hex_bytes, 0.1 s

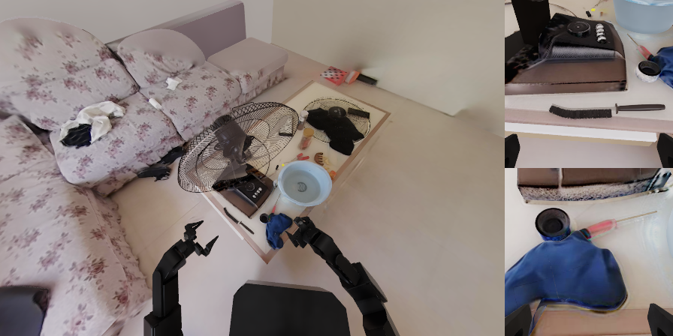R 158 790 142, -48 70 53, 72 -3 69, 82. L -231 747 121, 59 40 70, 76 0 -65, 99. Base. Camera 908, -4 86 51, 100 4 0

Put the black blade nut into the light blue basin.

83C7998668377E07FA2DC80080080080080080002A800800800
